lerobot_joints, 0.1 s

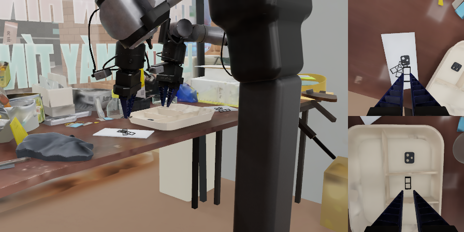R joints -57 -25 52 -92 -56 84 -112, 346 17 57, 1 29 -96, 100 -3 0, 23. L joints -16 60 -28 -127 47 84 15, 294 255 61, 22 -2 -98, 40 -91 11, 15. Camera -508 952 285, 64 -74 -21, -76 -65 0
{"right_j1.pos": -56.5, "right_j2.pos": -25.2, "right_j3.pos": 52.4, "right_j4.pos": -91.9, "right_j5.pos": -56.0, "right_j6.pos": 84.0, "right_j7.pos": -112.5, "right_grip.pos": 23, "left_j1.pos": -15.9, "left_j2.pos": 60.4, "left_j3.pos": -27.5, "left_j4.pos": -126.9, "left_j5.pos": 47.0, "left_j6.pos": 84.3, "left_j7.pos": 14.9, "left_grip.pos": 15}

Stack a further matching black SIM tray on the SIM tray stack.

{"right_j1.pos": -54.2, "right_j2.pos": -29.1, "right_j3.pos": 51.3, "right_j4.pos": -98.1, "right_j5.pos": -55.8, "right_j6.pos": 85.3, "right_j7.pos": -108.3, "right_grip.pos": 22, "left_j1.pos": -18.5, "left_j2.pos": 60.3, "left_j3.pos": -29.3, "left_j4.pos": -127.5, "left_j5.pos": 47.7, "left_j6.pos": 84.7, "left_j7.pos": 19.6, "left_grip.pos": 9}
